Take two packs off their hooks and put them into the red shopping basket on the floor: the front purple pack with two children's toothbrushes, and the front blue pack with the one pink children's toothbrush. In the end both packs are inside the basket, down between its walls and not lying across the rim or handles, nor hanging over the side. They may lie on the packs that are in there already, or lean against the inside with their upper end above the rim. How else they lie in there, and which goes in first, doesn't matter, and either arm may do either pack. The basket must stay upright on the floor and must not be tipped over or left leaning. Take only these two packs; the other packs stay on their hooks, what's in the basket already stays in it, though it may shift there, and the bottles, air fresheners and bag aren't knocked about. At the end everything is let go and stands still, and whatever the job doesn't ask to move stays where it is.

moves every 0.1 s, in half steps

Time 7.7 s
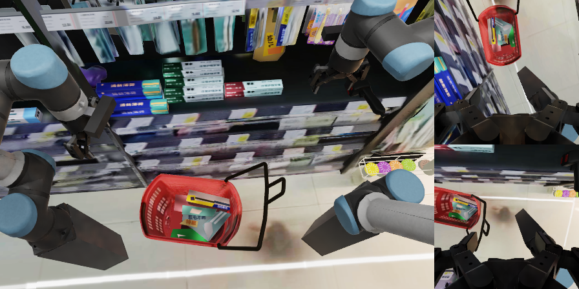C563 R579683381502600500599498511085 L423679342501600500472500404085

R503500510510502500500
R505500521520502500500
R509498536533504501500
R510498542540504501500
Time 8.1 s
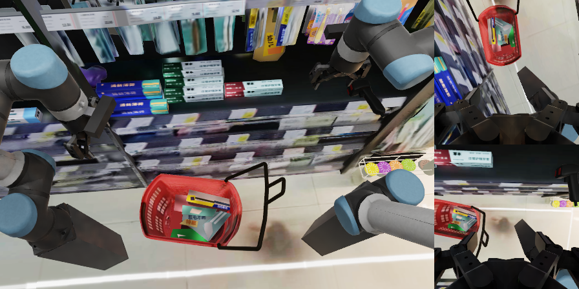C563 R580682386501599514600498509085 L423679342501600500472500404085

R514498549550506501500
R516500553554506500500
R515498555556506502500
R515498555556506502500
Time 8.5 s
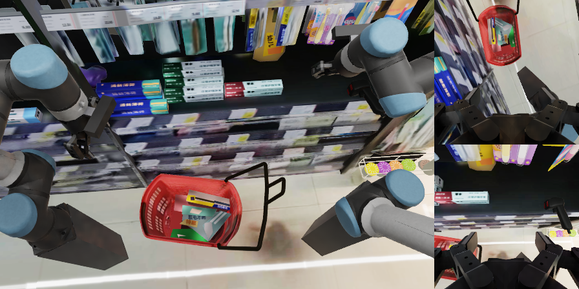C563 R583681396501588547600496504085 L423679342501600500472500404085

R515498555554506500500
R514500554554506500500
R513500552550504501500
R514500549550504501500
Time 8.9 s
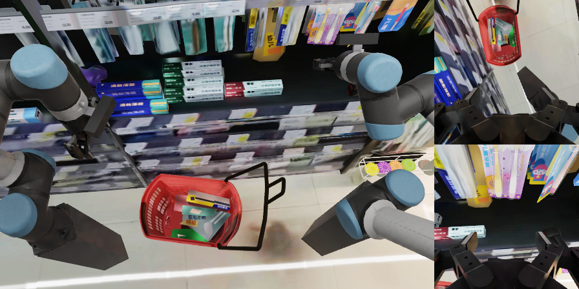C563 R585680406503567574600497499085 L423679342501600500472500404085

R514500547547504500500
R512500543544506500500
R512502541540504501500
R511502539537504500500
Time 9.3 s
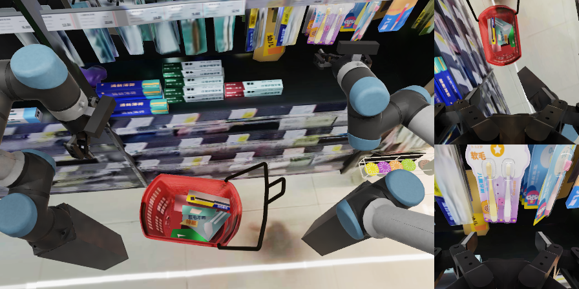C563 R587678415505543590600499495085 L423679342501600500472500404085

R511504536534504500500
R509504533532504499500
R507504527527504500500
R506504523522502499500
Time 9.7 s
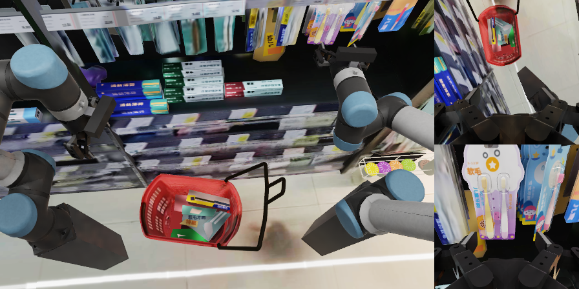C563 R589677420507524597600500493085 L423679342501600500472500404085

R505506514512502499500
R504508505
R500508500
R500506500
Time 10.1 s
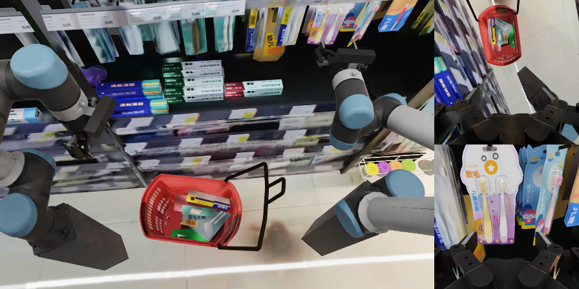C563 R589678422508520598600500492085 L423679342501600500472500404085

R500506500
R500506500
hold
hold
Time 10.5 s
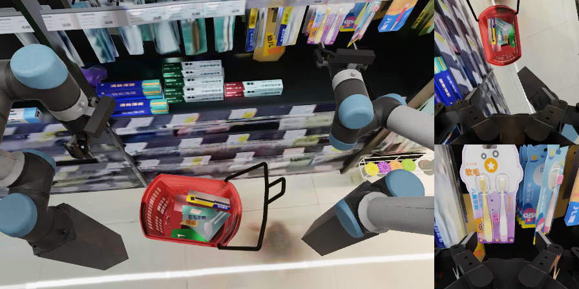C563 R589678422508521598600500492085 L423679342501600500472500404085

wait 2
R497502512
R490502524
R485502541
R481500546
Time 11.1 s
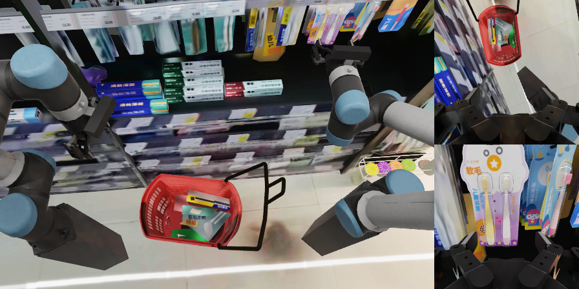C563 R588679426508521597600500492085 L423679342501600500472500404085

R482500550
R482500550
R487500544
R490500541
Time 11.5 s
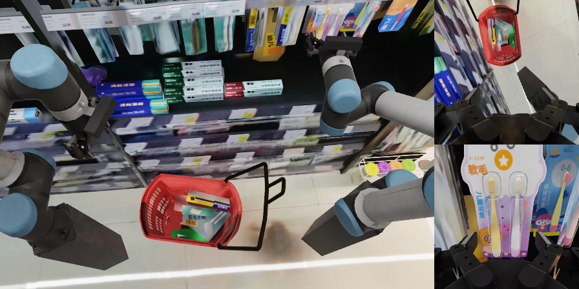C563 R585679435508521597600500492085 L423679342501600500472500404085

R497498534
R499498533
R502496526
R502496526
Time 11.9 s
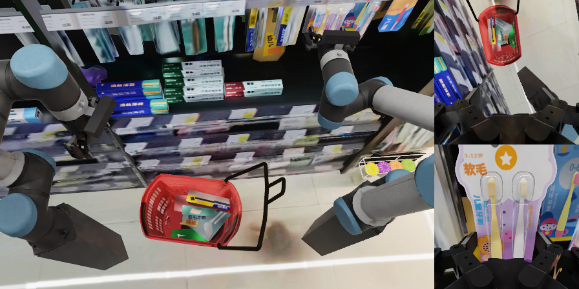C563 R584680440508521597600500492085 L423679342501600500472500404085

R502496516
R500498510
R500498503501498502460
R500498503501498502460
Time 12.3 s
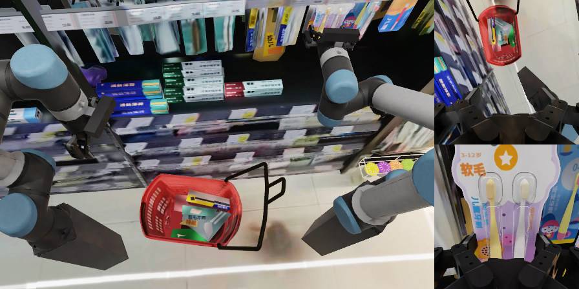C563 R585680441507521598600500493082 L423679342501600500472500404085

R501496502501500502460
R500496500500500500460
R500498500500500500460
R500500500500498500460
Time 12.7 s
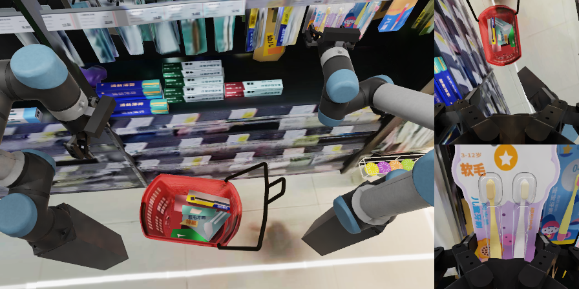C563 R585679441507521598600500493081 L423679342501600500472500404085

hold
hold
hold
hold
R499496488493496500490
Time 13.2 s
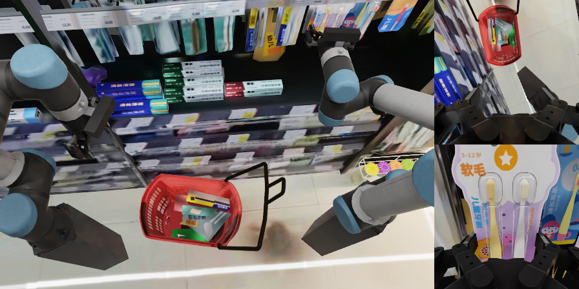C563 R585679441506521598600500494081 L423679342501600500472500404085

R500494476486494501490
R503492456474488499490
R505494445469484498490
R505492439467482499490
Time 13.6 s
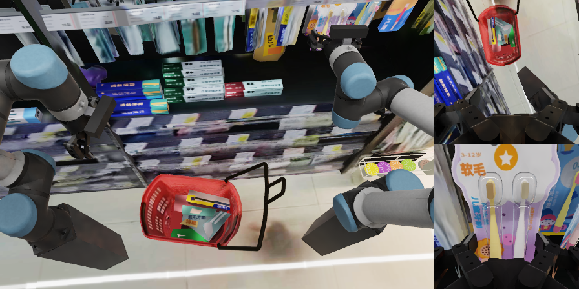C563 R585678434499537593600499501081 L423679342501600500472500404085

R505492442470484499490
R504488455477488499490
R504484465487492499490
R503484473496496501490
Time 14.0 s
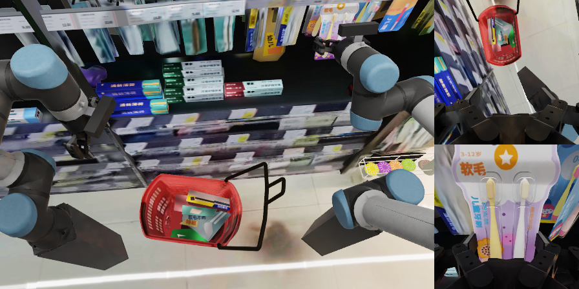C563 R586677425493549587600499509081 L423679342501600500472500404085

R502486476
R502492479
R502496479
R502506479
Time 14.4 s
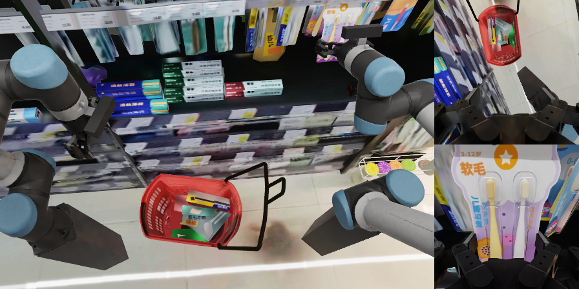C563 R586675421492549587600500509081 L423679342501600500472500404085

R502512482
R501524484
R501530487
R501544484
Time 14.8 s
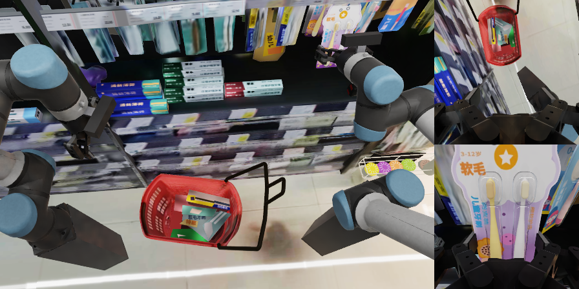C563 R586679419492549587600500509081 L423679342501600500472500404085

R500552483
R499570468
R500582456499500498490
R471594440491490491490
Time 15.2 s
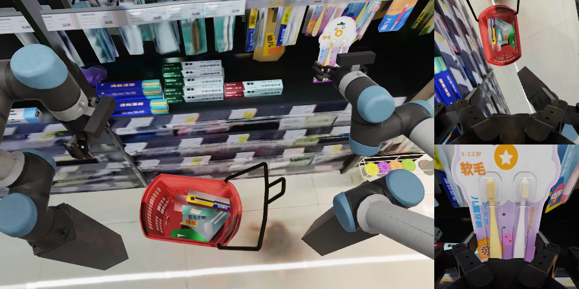C563 R586692412492549587600499510081 L423679342501600500472500404085

R442596431484482485490
R408596424476472478490
R399596422474470474490
R392594423473468473490
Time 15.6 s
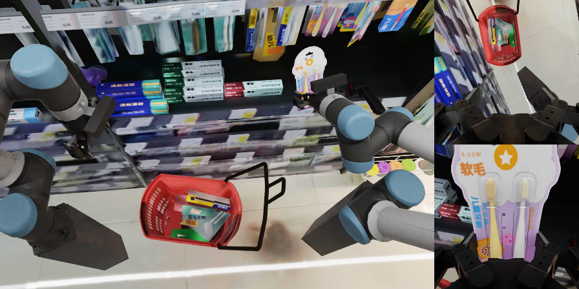C563 R570710399486562577596488527081 L423679342501600500472500404085

R392592423473468473490
R392590423472468476490
R392590423472468476490
R392590423474470474490
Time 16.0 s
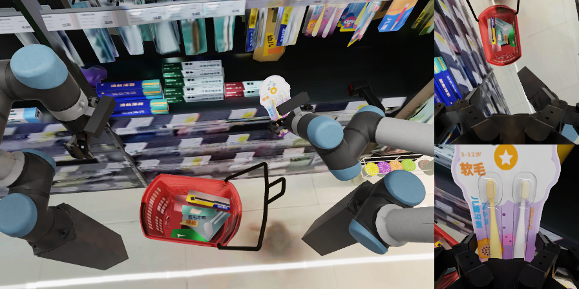C563 R551726385484577562585480548081 L423679342501600500472500404085

R391592421473470473490
R391590421473468473490
R392590423471468474490
R392590423473468473490
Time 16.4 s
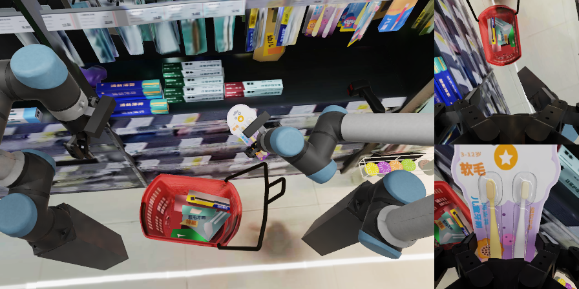C563 R531743370487589544570476568081 L423679342501600500472500404085

R394592421473468473490
R393592420474468474490
R393592420472468476490
R393590420471468474490
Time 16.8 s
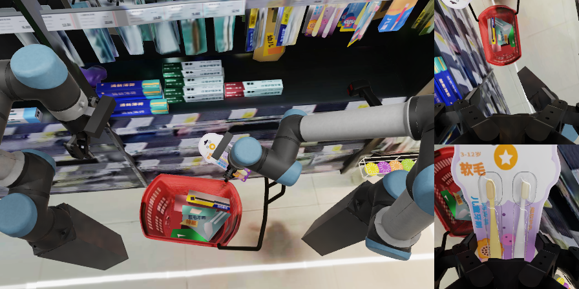C563 R512759356496596527551479584081 L423679342501600500472500404085

R394590421471468474490
R399596425474468474490
R403604427475470476490
R414618436476472478490
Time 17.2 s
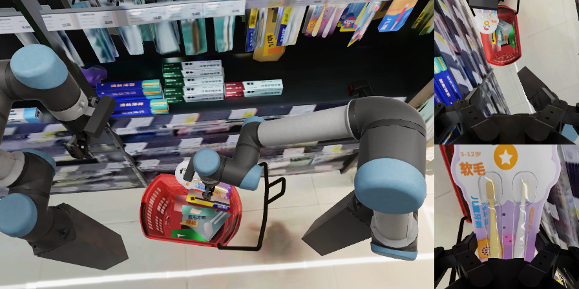C563 R494777342508599511530488594081 L423679342501600500472500404085

R425628444478476479490
R445644458483480483490
R458650466487484485490
R478644479491490491490
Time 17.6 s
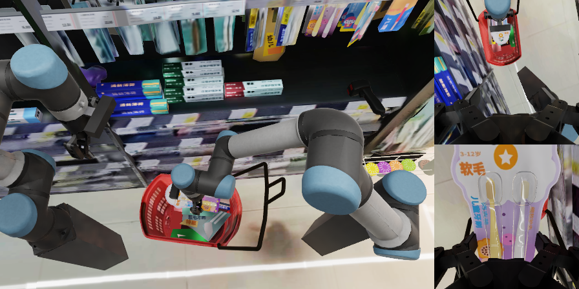C563 R484802335517598502518495598081 L423679342501600500472500404085

R486632488494494495490
R496598495
R499570498498496497490
R500532500
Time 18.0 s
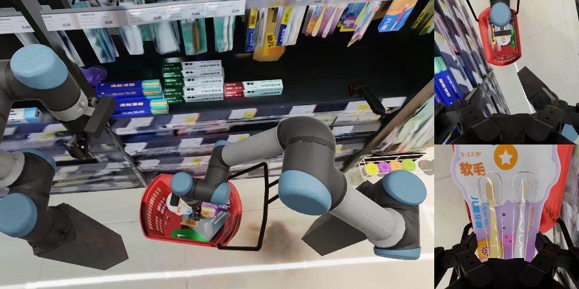C563 R483818334519598500515497599081 L423679342501600500472500404085

R499516498
hold
hold
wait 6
R500518500
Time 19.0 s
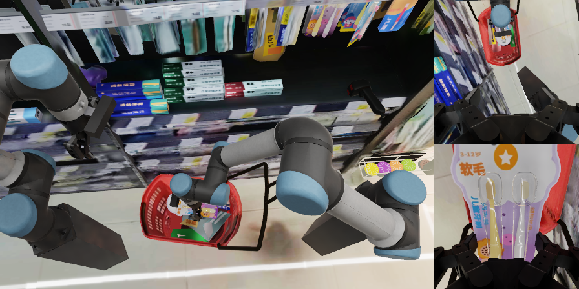C563 R483820334520598500515497599081 L423679342501600500472500404085

R500534500
R501574502499498498490
R501600502
R503632500498498497490
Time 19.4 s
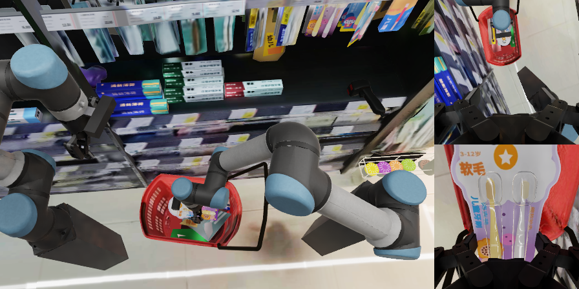C563 R483834334521598499514498599081 L423679342501600500472500404085

R502642499499498496490
R502648499
R501646502
R501644502
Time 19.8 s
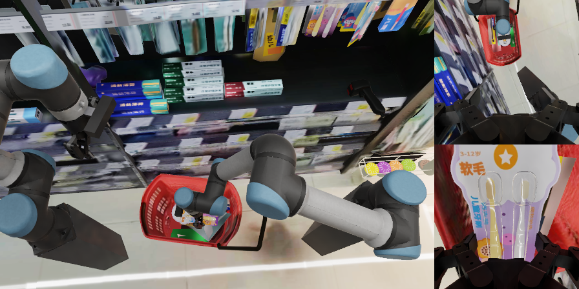C563 R483857334522597499513498599081 L423679342501600500472500404085

R501644502
R501630502
R501616502
R501584502
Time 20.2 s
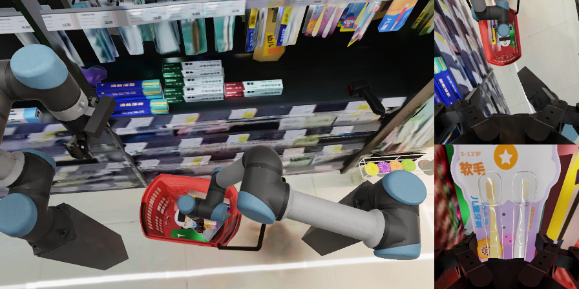C563 R483883334522597499513498599081 L423679342501600500472500404085

R501562502
R501542502
R500538503
R500522503500500500514
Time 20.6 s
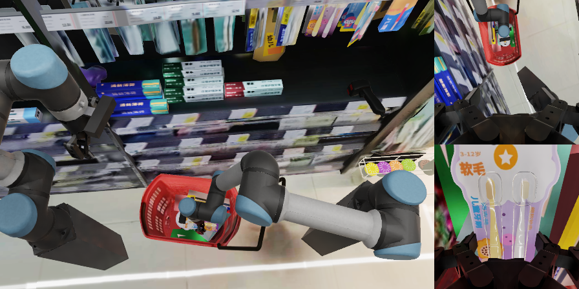C563 R483892334522597499513498599081 L423679342501600500472500404085

R501510502
hold
hold
hold
